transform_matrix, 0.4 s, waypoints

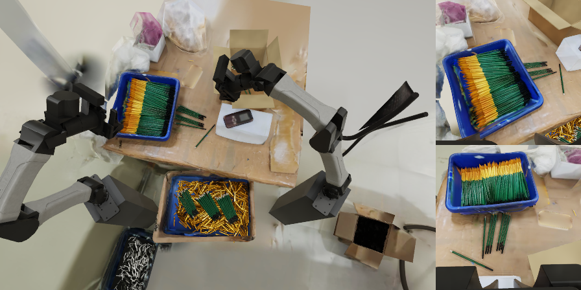R 344 -33 213, 23 70 -68, 96 -26 5, 20. L 212 354 265, 63 -40 -66, -54 -84 0, 73. Camera -164 3 1000, 36 -1 -93, -2 -100 1
right matrix: 0.140 0.964 0.228 0.344 0.666 -0.262 0.698 -0.033 0.732 0.054 -0.679 0.213; gripper: 0.020
left matrix: 0.558 -0.537 0.632 0.212 -0.358 -0.844 -0.400 0.354 0.749 -0.003 -0.663 0.265; gripper: 0.073

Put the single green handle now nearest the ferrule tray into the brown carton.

right matrix: -0.393 0.913 -0.105 0.278 0.579 0.335 0.743 0.042 0.714 0.231 -0.661 0.180
left matrix: 0.557 -0.538 0.632 0.212 -0.359 -0.843 -0.401 0.354 0.749 -0.003 -0.663 0.265; gripper: 0.074
